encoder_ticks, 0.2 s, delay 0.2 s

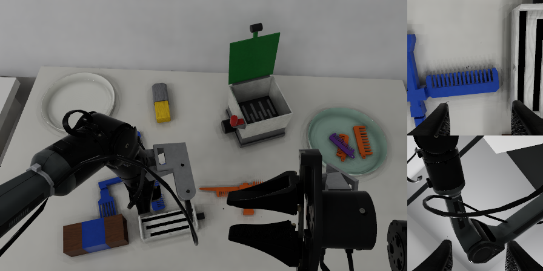R joints 21 68 -55 84 64 35, 190 -1 349, 0 99 -16, -67 -12 -74, 39. L joints -27 98 -69 -6 55 52, 311 152 96, 7 -11 -99, -96 -28 -3, 44. Camera 89 31 688, 50 4 -86, 7 -100 0
2289,2823,1417,3003,2772,2444,39,1735,3168,1267,1976,2670,2642,44

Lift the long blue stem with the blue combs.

2289,2823,1417,3003,2772,2444,40,1918,3224,1314,1730,2500,2962,44
